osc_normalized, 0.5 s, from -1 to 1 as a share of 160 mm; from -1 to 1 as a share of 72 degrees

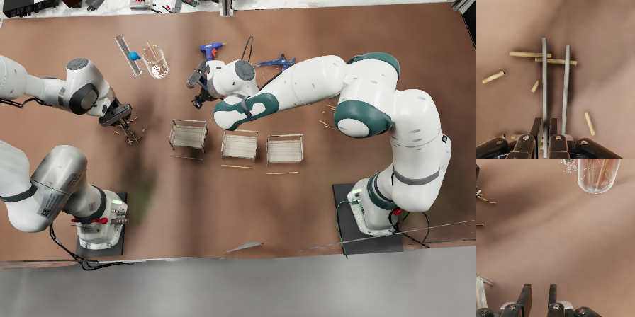R 401 147 128, 24 52 -82, 86 -51 -8, 20. L 356 469 25, -14 -9 -99, -54 84 1, 11. Camera -224 12 1145, 34 -2 -94, -5 -100 0

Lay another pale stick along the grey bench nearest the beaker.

[0.000, 0.000, 0.000, 0.000, 0.000, 0.000, 0.55, -0.011, -0.009, -0.036, -0.006, 0.002, 0.004, 0.99]
